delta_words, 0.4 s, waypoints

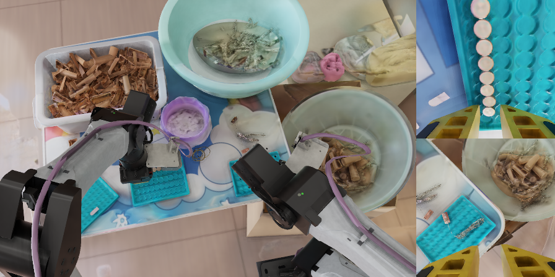R 169 723 219, 28 82 50, 87 0 -48, 17. L -158 832 265, 0 100 0, 17 0 -99, 17. Camera 857, 0 92 38, 100 0 0

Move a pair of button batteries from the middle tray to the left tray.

R open 1 L down 8 tipaway 0 open 1
